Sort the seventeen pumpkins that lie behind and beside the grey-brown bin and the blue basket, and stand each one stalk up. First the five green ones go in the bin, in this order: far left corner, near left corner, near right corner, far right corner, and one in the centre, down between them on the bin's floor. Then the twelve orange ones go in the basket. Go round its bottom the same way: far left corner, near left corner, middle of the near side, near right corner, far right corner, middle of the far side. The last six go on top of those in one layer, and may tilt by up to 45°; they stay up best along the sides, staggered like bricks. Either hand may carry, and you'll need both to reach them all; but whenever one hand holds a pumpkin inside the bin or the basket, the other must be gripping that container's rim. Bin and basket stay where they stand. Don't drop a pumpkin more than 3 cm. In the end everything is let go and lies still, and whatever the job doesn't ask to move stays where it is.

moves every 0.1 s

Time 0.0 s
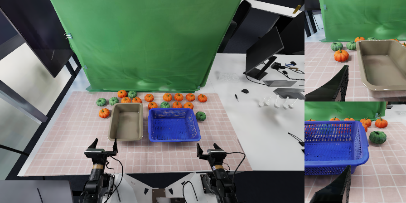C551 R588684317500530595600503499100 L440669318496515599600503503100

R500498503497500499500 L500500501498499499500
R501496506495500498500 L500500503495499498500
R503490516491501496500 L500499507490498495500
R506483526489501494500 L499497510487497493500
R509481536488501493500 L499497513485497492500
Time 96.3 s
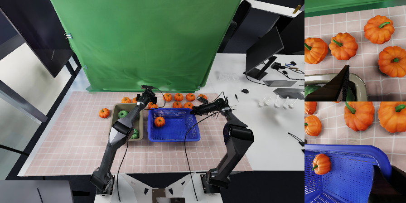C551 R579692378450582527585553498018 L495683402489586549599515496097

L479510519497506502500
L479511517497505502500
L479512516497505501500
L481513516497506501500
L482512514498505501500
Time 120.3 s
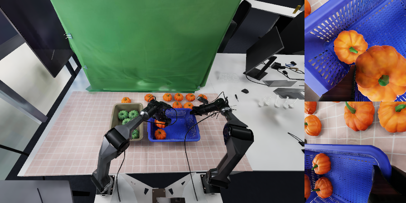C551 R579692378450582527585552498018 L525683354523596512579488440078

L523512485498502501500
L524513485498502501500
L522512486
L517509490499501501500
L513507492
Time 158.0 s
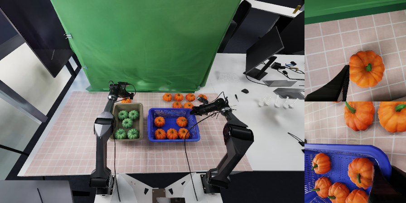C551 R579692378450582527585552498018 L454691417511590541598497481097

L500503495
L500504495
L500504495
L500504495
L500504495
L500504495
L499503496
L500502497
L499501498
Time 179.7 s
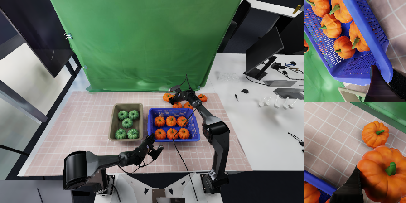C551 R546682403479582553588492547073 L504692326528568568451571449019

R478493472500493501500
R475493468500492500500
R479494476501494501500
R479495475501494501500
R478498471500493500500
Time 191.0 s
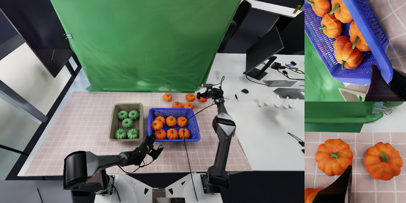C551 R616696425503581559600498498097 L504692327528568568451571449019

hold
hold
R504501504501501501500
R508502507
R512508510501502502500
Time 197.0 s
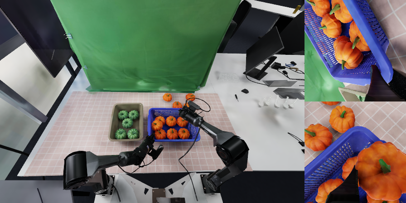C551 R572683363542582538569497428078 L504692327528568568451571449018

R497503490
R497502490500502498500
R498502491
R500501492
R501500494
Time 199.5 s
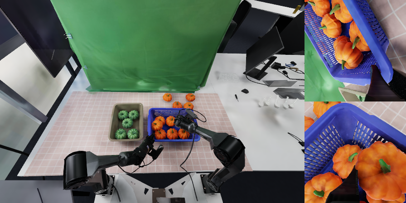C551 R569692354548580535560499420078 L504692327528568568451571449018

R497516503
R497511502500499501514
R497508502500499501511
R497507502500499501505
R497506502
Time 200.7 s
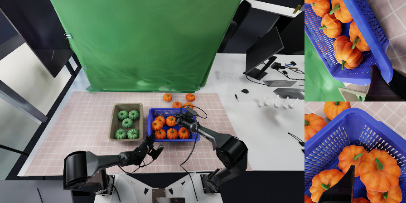C551 R568686357543582538569498427088 L504692327528568568451571449018

R497472527491481502500
R495483536491478501507
R493492540491478501507
R494500530493484501500
R493502532494483502500
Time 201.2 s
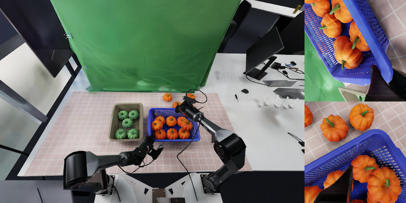C551 R567679369534586539584491447094 L504692327528568568451571449018

R492502537494481502500
R493502530495484502500
R492503533496483502500
R491505537495481503500
R490508543495477503500
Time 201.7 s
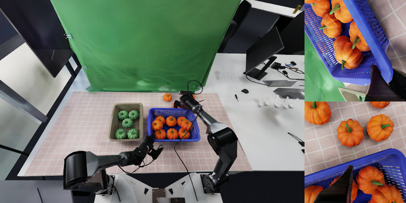C551 R564679383522589539595489471094 L504692327528568568451571449018

R491512543494475502500
R492518540494475501500
R493521536494476501500
R495516524496483502500
R495516519497486502500
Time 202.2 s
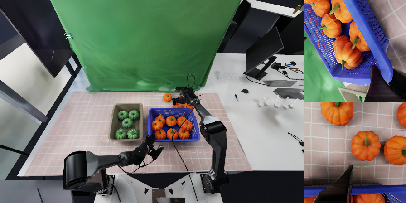C551 R561686397510593537599488502094 L504692327528568568451571449018

R495515517498488502500
R496516517498488502500
R497515515498490502500
R498511511498493502500
R498509509499495502500
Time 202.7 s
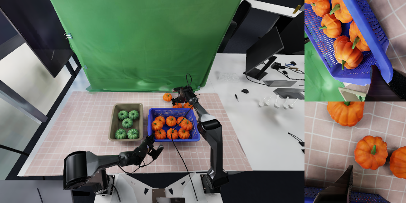C551 R560691401505594534598489517094 L504692327528568568451571449018

R498508508499495502500
R499508508500496502500
R499509508500496502500
R499509508500496502500
R499508509500496502500
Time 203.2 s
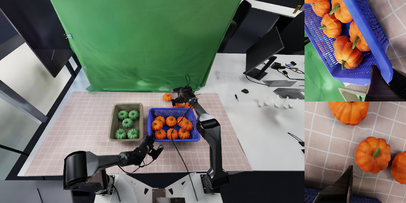C551 R560694403503594533597489523094 L504692327528568568451571449018

R499506508500497503500
R499503506500499503500
R499502504
R499501504
R499501504
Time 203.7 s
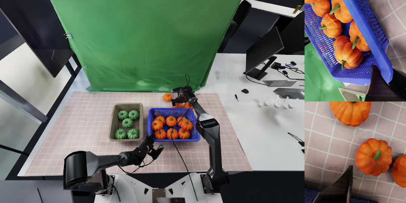C551 R560695403502595532596489524094 L504692327528568568451571449018

R499502504
R499502503
R499502503
R499502504
R499502503
R499502503
R499502503
R499502503
R499504505501498502500
R498505507500496501500
R497510511500492501500
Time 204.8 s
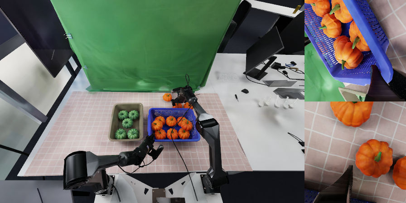C551 R560696404501595532596490527094 L504692327528568568451571449018

R497514512499490500500
R499521509498491500500
R500527507498494500500
R501526505499497500500
R500522506
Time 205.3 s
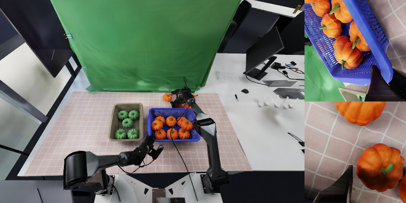C551 R559705406499596529593491536094 L504692327528568568451571449018

R500516506
R500512506
R500508505501500501495
R500504505501500501495
R500502504501500501490
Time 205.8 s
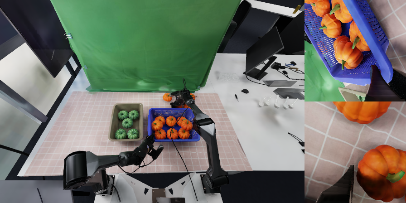C551 R559709407499596528593491536089 L504692327528568568451571449018

R500500504502500501490
R500499504502500501490
R500499504502500501490
R500499504502500501490
R500499504502500501490
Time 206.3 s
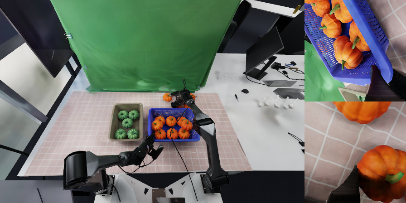C551 R559709407499596528593491536077 L504692327528568568451571449018

R499499504502500501490
R499498504502500501490
R500499503501500501495
R500499503501500501495
R499492502502500501495
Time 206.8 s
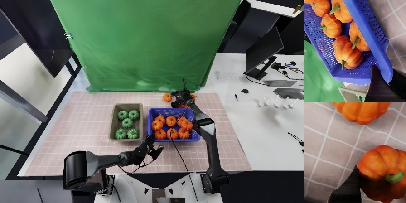C551 R560709407498596529593491536076 L504692327528568568451571449018

R499486502502500501505
R498474500503499501500
R497462498504499501500
R492447494505499501500
R488439490506500501500
R480440480505500501500
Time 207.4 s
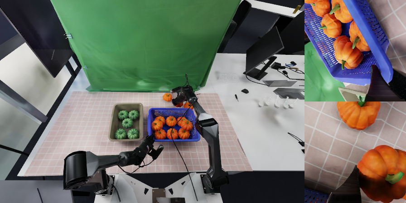C551 R558694406497594533593490536076 L504692327528568568451571449018

R474444471505500501500
R473461464502499500500
R476476462499500499500
R478486464497500498500
R481492463497501498500
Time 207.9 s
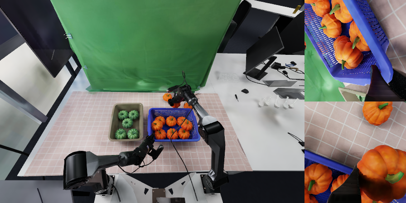C551 R547680392496594534592491537076 L504692327528568568451571449018

R482495460496500497500
R483497460496500497500
R483498461496500498500
R483499460496501498500
R484500460496501498500
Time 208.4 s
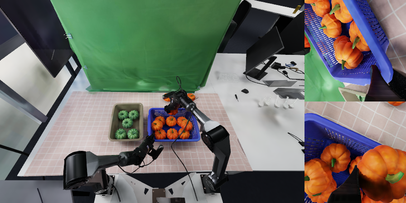C551 R540680375498596528592491538076 L504692327528568568451571449018

R484501459497500497500
R484501459497500497500
R485501460497500498500
R486502462497500498500
R488503466498500498500
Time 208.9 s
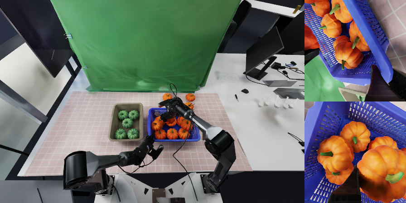C551 R533681358500597522591491540076 L504692327528568568451571449018

R490503471498500498500
R492502477
R495501483
R496501486500500499500
R497501489
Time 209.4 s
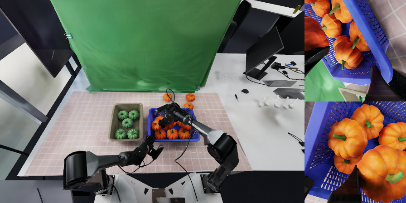C551 R531683349502598519591490540076 L504692327528568568451571449018

R497501492
R497501493
R496501494501500500500
R496501494
R496500494
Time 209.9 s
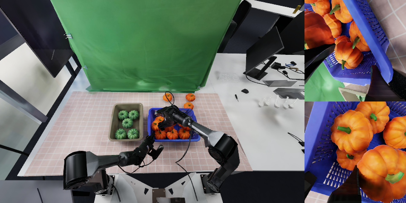C551 R530685346503598518591490540076 L504692327528568568451571449018

R497499496
R497498499
R498497501
R498498501
R498498501
R498497501
R498497501
R498497501
R499497501
R498497501
R499498501
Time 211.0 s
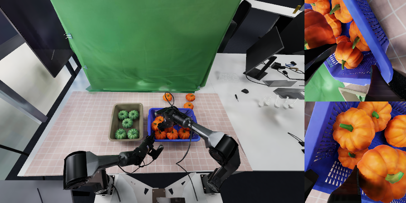C551 R530685345502598518591490540076 L504692327528568568451571449018

R499499501
R499499502
R499499501
hold
R499499501
R499499501
R499499501
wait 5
R504497496499498501500
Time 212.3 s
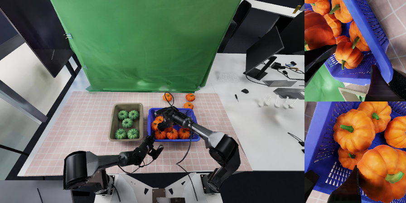C551 R530684345502598520591490540076 L504692327528568568451571449018

R507494491498497504500
R507496486498497505500
R504500482497497506500
R498515485499500502500
R494527490500503497500
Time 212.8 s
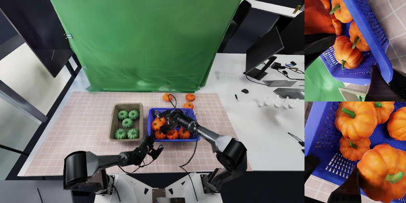C551 R532685339498598519590494542076 L504692327528568568451571449018

R494531495502504495500
R497531499502504494500
R500526501502503495500
R502520502501502496500
R502513502500501498514
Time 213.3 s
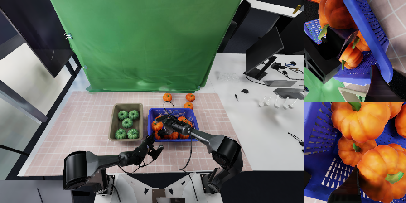C551 R531694338504597522591487539078 L504692327528568568451571449018

R501508501499501498511
R501506500499500499505
R501505500
R501505500
R501505500
R500497500
R499490499499501500500
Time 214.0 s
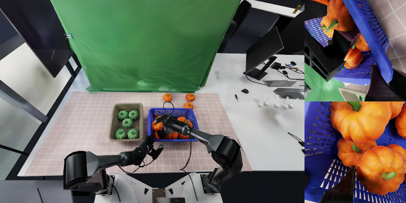C551 R530694339504597523591487538086 L504692327528568568451571449018

R497477508500502501500
R497467517501503503500
R499469528502503504507
R504477535502503504507
R505485537502503503500
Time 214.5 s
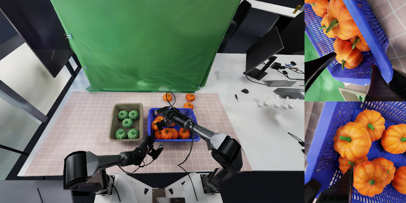C551 R529682350499596529593491535092 L504692327528568568451571449018

R507493539501502502506
R508498540502501502506
R509500541502501503500
R506502527
R504502530502501503500
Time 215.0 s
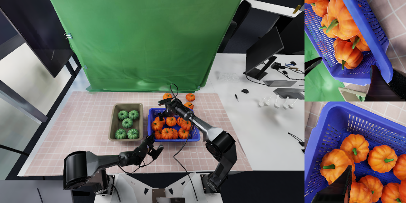C551 R532680364497594533594492532097 L504692327528568568451571449018

R504502536503501504500
R505501544504501504500
R504502532503500503500
R504503532503500504500
R504504536504500504500
